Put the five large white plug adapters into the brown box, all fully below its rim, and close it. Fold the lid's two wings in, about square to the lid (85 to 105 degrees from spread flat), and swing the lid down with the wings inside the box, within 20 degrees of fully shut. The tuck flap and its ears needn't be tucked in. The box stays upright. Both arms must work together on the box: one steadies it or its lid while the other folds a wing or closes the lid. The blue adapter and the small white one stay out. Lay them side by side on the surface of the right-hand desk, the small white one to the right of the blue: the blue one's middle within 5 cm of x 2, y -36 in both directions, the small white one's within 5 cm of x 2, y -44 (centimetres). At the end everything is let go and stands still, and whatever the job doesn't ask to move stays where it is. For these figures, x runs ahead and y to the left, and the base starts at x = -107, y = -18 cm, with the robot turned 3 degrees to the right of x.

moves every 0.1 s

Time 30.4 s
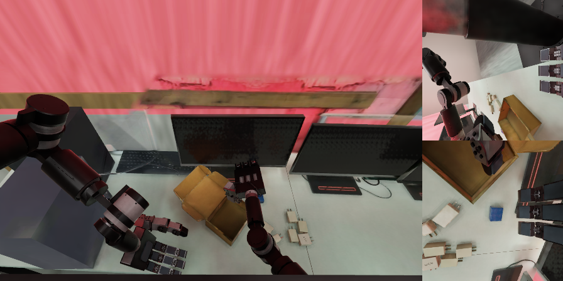C547 R534698356522596482438500422061e568635242 L476683300599499488494584447114e397588331 E500547

hold
R501504498499500499495
R502508496498500497495
R503516493497500495495
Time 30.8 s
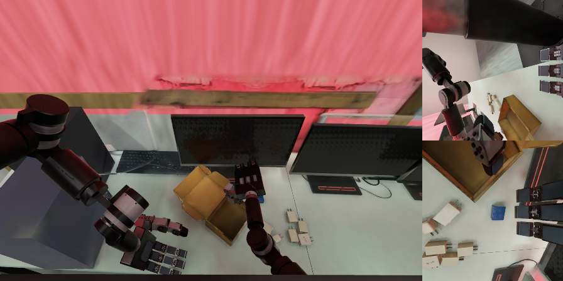C547 R535701355525595480438500422050e568635242 L476683300599499488494584447114e397588331 E500547

R504521492496501494492
R503524494497501496500
R501524498
R501522500499500499496e511509516
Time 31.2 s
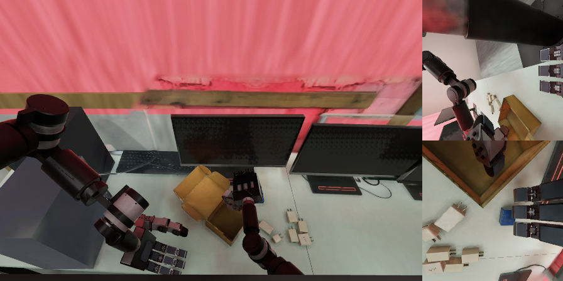C547 R536711353529593476437500422043e569636246 L476683300599499488494584447114e397588331 E500547

R502519501e510508516
R501513502
R501508501
R501504501500500500482
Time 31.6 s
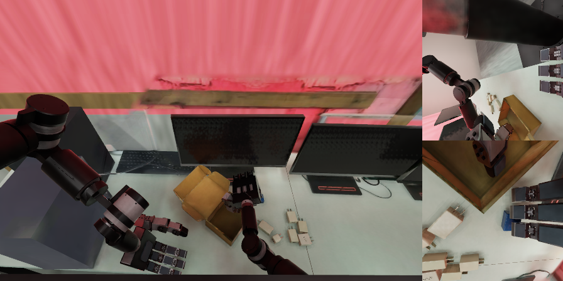C547 R536716353530592476437500422030e571637251 L476683300599499488494584447114e397588331 E500547

R502501502500500500482
R502500502500500500483
R501500501500500500478
R500500501
